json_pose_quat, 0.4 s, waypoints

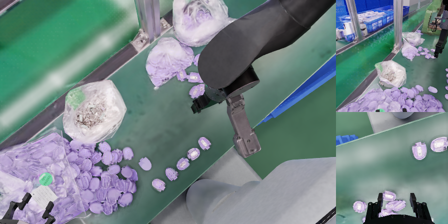R 246 -142 53, -2 1 -100, 28 96 1, 52. L 314 287 139, 45 -79 -42, -87 -50 0, 44. Camera 200 41 760, 14 -13 -98, -66 -75 1
{"right": {"position": [0.246, -0.142, 0.053], "rotation": [0.009, -0.144, -0.990, -0.005], "gripper": 0.052}, "left": {"position": [0.314, 0.287, 0.139], "rotation": [0.268, 0.730, -0.424, 0.464], "gripper": 0.044}}

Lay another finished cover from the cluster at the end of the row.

{"right": {"position": [0.267, -0.164, 0.058], "rotation": [0.001, -0.020, -1.000, -0.001], "gripper": 0.053}, "left": {"position": [0.314, 0.288, 0.138], "rotation": [0.268, 0.729, -0.425, 0.464]}}
